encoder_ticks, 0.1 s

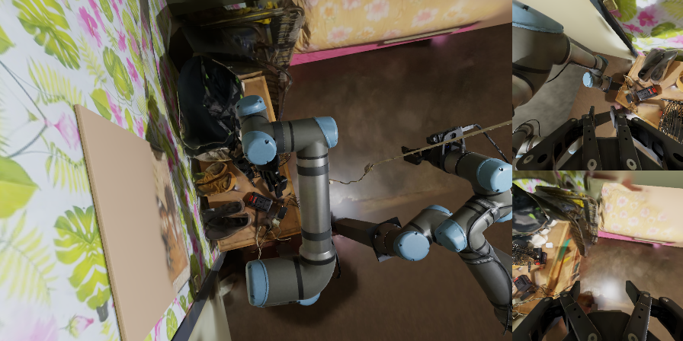R joints -73 -54 -112 -78 82 16, 372 -288 430, 48 -1 -88, -2 -100 0, 88. L joints 75 -71 47 -22 -100 -119, 397 214 478, -72 3 -70, 67 32 -67, 35. Camera 390 283 1419, 10 -4 -99, -36 -93 0
1219,1436,777,1159,2987,2231,88,2903,1245,2587,1800,908,697,35

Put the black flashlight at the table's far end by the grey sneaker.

1219,1436,777,1159,2987,2231,88,2904,1235,2609,1780,907,681,34
